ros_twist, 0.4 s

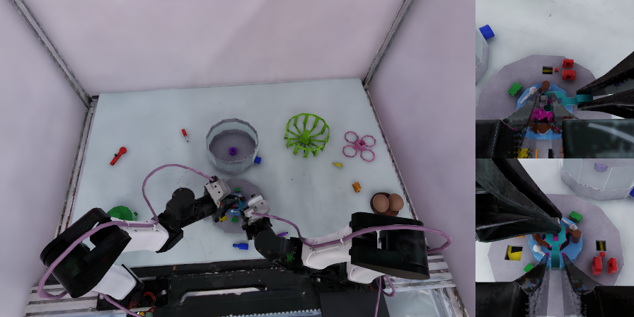R 201 -22 83, 87 43 -23, 45 -89 1, 8. L 241 4 90, 43 -87 -24, -90 -45 0, 8. Camera -91 5 923, 49 -2 -87, -7 -100 -1

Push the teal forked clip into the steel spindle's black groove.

right_twist: {linear: {x: 0.004, y: -0.003, z: 0.000}, angular: {x: -0.02, y: 0.00, z: -0.02}}
right_gripper: {position: 0.000}
left_twist: {linear: {x: -0.003, y: -0.002, z: 0.000}, angular: {x: 0.01, y: 0.00, z: 0.00}}
left_gripper: {position: 0.000}
